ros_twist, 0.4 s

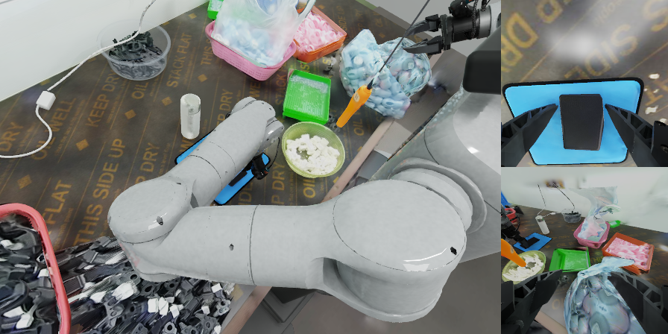R 254 -504 283, 69 42 -59, 51 -86 -2, 79. L 325 71 17, 9 0 -100, -4 100 0, 78. Camera 74 405 747, 28 -45 -85, -67 -73 16

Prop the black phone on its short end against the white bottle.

right_twist: {linear: {x: 0.000, y: 0.000, z: 0.000}, angular: {x: 0.00, y: 0.00, z: 0.00}}
right_gripper: {position: 0.079}
left_twist: {linear: {x: 0.000, y: -0.001, z: 0.000}, angular: {x: 0.00, y: 0.00, z: 0.00}}
left_gripper: {position: 0.075}
